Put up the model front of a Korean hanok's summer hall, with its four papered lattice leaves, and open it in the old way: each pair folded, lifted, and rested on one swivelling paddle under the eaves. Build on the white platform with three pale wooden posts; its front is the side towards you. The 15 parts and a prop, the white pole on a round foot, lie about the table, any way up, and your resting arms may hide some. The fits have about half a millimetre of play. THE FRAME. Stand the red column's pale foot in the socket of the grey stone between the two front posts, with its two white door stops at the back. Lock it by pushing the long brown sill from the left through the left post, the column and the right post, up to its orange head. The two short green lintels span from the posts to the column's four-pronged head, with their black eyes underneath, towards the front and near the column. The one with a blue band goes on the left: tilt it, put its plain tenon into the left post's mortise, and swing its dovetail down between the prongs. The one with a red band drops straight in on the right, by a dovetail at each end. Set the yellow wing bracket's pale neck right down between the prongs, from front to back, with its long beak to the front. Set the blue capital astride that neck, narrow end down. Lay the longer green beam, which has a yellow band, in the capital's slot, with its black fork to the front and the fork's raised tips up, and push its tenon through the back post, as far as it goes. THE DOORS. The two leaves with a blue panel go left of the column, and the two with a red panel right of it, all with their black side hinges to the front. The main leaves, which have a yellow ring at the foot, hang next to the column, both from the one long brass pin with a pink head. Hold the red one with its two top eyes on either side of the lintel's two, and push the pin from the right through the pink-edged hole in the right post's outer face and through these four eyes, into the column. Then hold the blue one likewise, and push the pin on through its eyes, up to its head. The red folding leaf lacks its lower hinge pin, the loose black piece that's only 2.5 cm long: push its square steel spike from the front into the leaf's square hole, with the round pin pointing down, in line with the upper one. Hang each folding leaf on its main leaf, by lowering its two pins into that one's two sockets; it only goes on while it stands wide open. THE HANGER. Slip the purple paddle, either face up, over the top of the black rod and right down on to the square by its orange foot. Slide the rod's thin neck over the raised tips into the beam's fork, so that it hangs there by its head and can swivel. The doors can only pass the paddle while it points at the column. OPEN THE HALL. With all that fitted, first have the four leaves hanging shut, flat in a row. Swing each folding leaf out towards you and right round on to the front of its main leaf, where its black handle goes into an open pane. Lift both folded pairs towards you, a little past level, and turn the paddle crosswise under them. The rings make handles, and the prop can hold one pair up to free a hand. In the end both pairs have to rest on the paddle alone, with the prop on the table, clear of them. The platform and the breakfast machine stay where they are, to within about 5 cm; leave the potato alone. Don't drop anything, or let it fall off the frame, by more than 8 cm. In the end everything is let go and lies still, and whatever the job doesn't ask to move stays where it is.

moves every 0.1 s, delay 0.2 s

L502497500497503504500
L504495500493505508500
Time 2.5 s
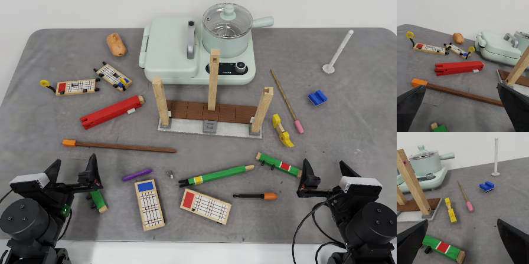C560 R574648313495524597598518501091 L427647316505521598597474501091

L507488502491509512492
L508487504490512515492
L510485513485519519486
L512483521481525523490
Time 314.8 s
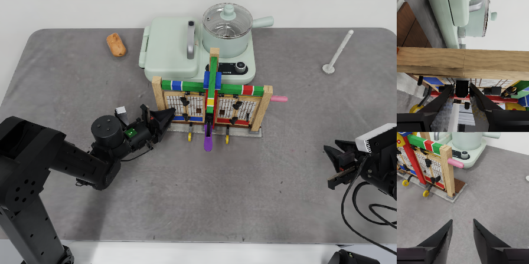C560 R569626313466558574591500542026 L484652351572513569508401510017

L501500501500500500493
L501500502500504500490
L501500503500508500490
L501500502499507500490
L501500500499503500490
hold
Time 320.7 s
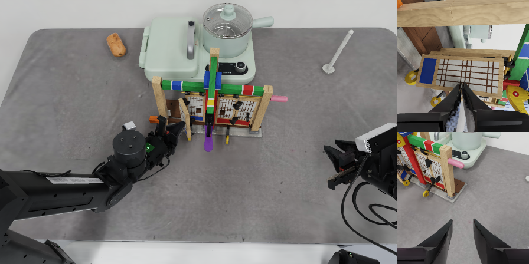C560 R569626313466558574591500542026 L492648340556526578516403521000

L518498516
L513499514
L503497504
L496496495
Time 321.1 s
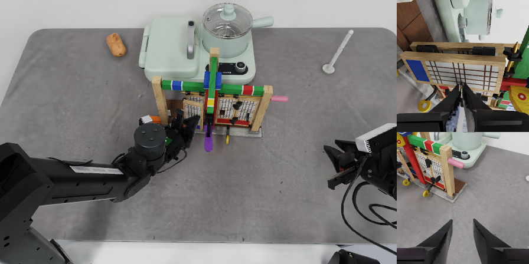C560 R569626313466558574591500542026 L502647345556526579515403520000

L495496494
L498497497
L499498499
L500498499
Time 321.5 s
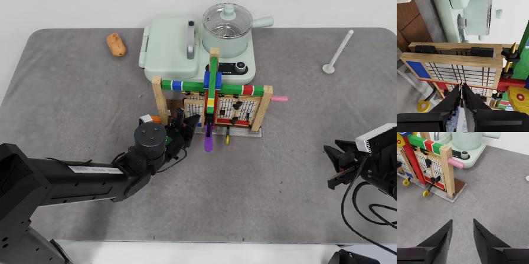C560 R569626313466558574591500542026 L501646344556526579515403521000

L500498499
L500498499
L500498500
L500498500
L500497500
L500498499
L500498500
L500497500
L500497500
R494504504498502508500 L493495491
R488508508495504515500 L486492483500501501500
R480515516491507526500 L474489480503504510500
R475518521489509533500 L465489481507507519500
R471521525487511539500 L454489479510511529500
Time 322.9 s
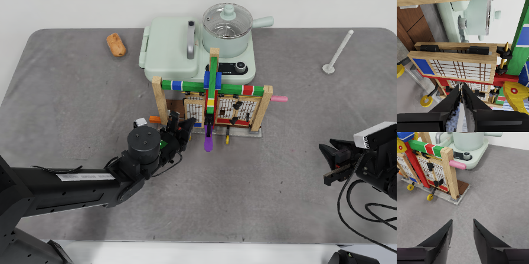C560 R566629316460556573591516538026 L495644339555527579519404520000

R469520528487513541500 L448489476511514535500
R469519529487514542500 L445489474512516538500
R470516529488514543500 L445492472512517539500
R470514528488513543505 L445493471511517539500
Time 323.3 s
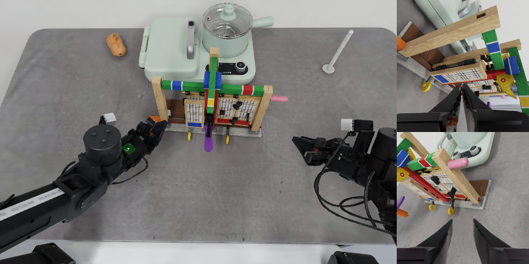C560 R554639325445545570576562520026 L475637333553536577555416502000

R470511528488513543505 L445490471511517539500
R474509527489512539500 L446488471511517538500
R478507525491512536500 L447488470511518538500
R483505520494510528500 L452488472510517535500
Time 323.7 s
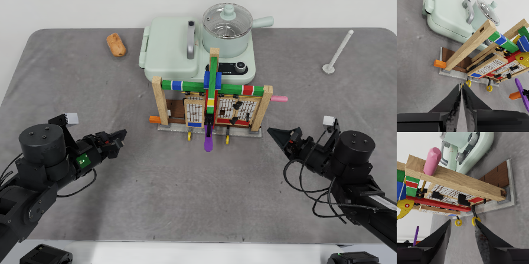C560 R543647335436528572536593496030 L452633323545549575585452481000

R488504515495509522500 L457488474510517532500
R495500509498506513500 L469489481509515524500
R500499504499504506500 L479490487508512518500
R502499502 L492492493506509510500
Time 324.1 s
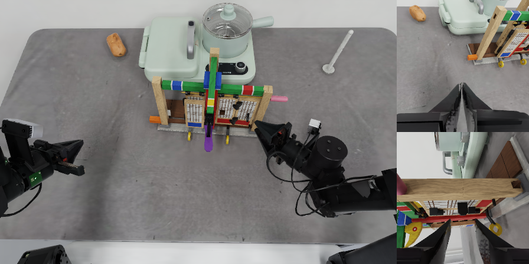C560 R537650340436516575510599487030 L435629316535557574593487466000

R502502501 L500494497504505504500
R502502500 L504495499502503500500
R501502500 L503495500
R501502500 L503495500
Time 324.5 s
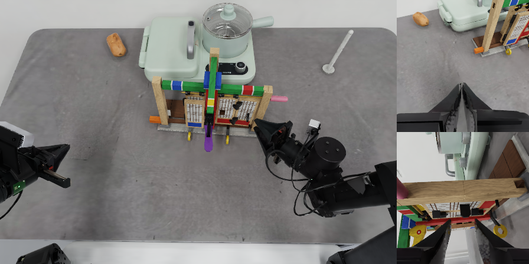C560 R537649341437514576506599487030 L430628313534558574591500459000

R502502500 L503495500
R502502500 L503495500
R502502500 L503495500
R502502500 L503495500
R502502500 L504495500
R502502500 L503495500
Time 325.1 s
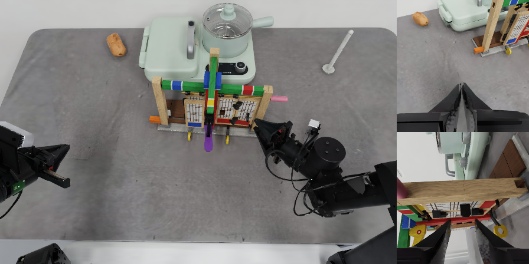C560 R537649341437514576506599487030 L430628313534558574591500458000

R502502500 L502497501
R501502500 L501497501
R501502500 L501497501
L501497500
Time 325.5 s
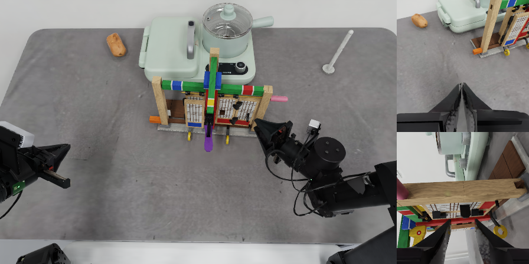C560 R537649341438514577506599487030 L431627313535558574591500457000

L501498500
L501498500
L501498500
L501498500
L501498500
L501498500
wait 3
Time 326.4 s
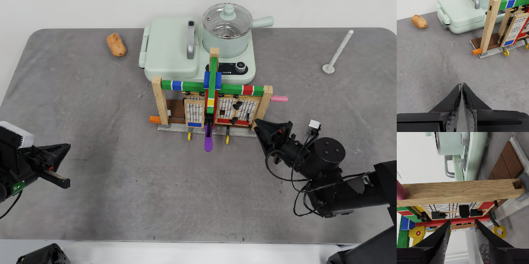C560 R537650341438514577506599487030 L431627313535557574590500457000

R496502506
R492503512
R489502515
R488500515
R490500511
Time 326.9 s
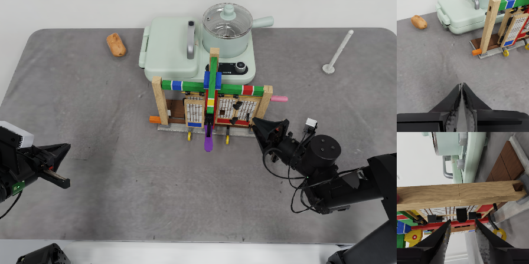C560 R535651344438515577506599486030 L431627313535557574590500457000

R493500508
R496501504500500500479
R498501502500500500479
R499500501500500500488
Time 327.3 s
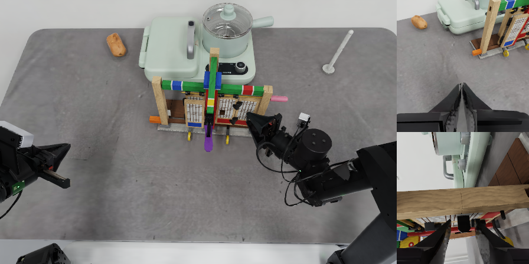C560 R533651347438514577506599487022 L431627313535557574590500457000

R499499501500500500493
R499500501500500500493
R499500501500500500493
R499499500499505500490
R498499498499510500490
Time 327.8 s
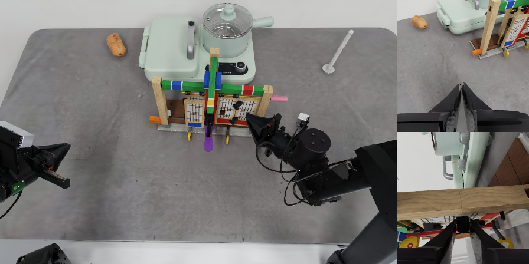C560 R533651347438514577506599487017 L431627313535557574590500457000

R500500498499514500490
R501500498500515500490
R501500498500515500490
R501500498499515500490
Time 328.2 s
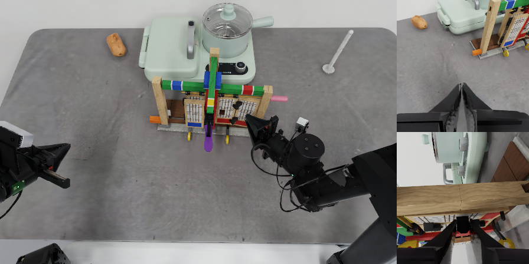C560 R532651347448515584505599486017 L431627313535557574590500457000

R500499498499514500490
R500500498499514500490
R499500498499514501490
R499500498499514501490
